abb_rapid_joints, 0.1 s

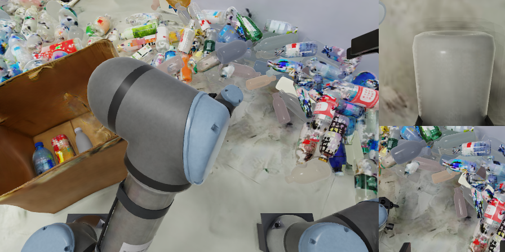R joints -71 -54 -113 -78 83 16, 372 -356 595, 43 0 -90, 2 -100 0, 88. L joints -122 -138 -103 -43 107 -24, 429 -28 30, -5 36 -93, -19 -92 -35, 55. Camera 74 6 937, 38 0 -92, 0 -100 0
T_ROB_R: MoveAbsJ [-71.3,-54.3,-113.0,-78.4,82.5,15.8], vmax, fine, tool0;
T_ROB_R: g_MoveTo 87.5;
T_ROB_L: MoveAbsJ [-122.0,-138.0,-103.2,-42.8,106.6,-23.5], vmax, fine, tool0;
T_ROB_L: g_MoveTo 55.4;

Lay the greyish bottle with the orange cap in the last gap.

T_ROB_R: g_MoveTo 87.6;
T_ROB_L: MoveAbsJ [-122.0,-135.9,-103.5,-44.7,106.6,-23.6], vmax, fine, tool0;
T_ROB_L: g_MoveTo 15.2;
